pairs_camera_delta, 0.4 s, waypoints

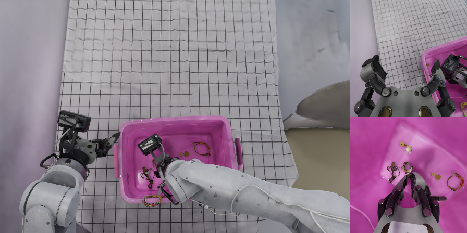R -43 162 921, -32 0 95, 81 -52 27, 9. L -221 31 757, 15 -62 77, 97 22 -2, 121. Camera 996, 4 -23 -97

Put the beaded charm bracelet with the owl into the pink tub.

R: position x=+13 y=+1 z=+12 rotation rx=+0.8 ry=+0.0 rz=-0.1 grip=-6
